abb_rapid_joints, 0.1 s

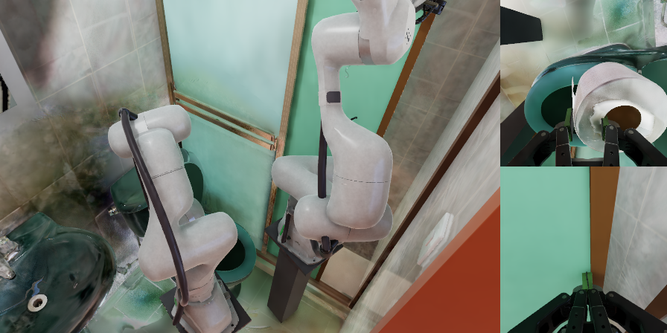R joints -36 -76 -1 -109 -43 94 24, -53 -422 834, 10 -93 -34, -99 -11 0, 0. L joints -8 48 -13 -150 -20 196 -91, 301 95 -155, -5 -5 -100, 100 4 -6, 40. Camera -431 428 1137, 51 -46 -73, -63 -78 5
T_ROB_R: MoveAbsJ [-36.2,-75.7,-0.8,-109.1,-42.9,94.4,23.8], vmax, fine, tool0;
T_ROB_R: g_MoveTo 0.0;
T_ROB_L: MoveAbsJ [-7.9,47.6,-13.2,-150.2,-19.8,196.3,-91.4], vmax, fine, tool0;
T_ROB_L: g_MoveTo 40.1;

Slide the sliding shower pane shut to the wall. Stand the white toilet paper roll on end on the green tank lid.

T_ROB_R: MoveAbsJ [-34.6,-78.3,-7.5,-108.3,-46.8,95.5,17.8], vmax, fine, tool0;
T_ROB_L: MoveAbsJ [-10.1,41.8,-13.4,-154.3,-22.9,193.7,-93.5], vmax, fine, tool0;
T_ROB_L: g_MoveTo 17.6;
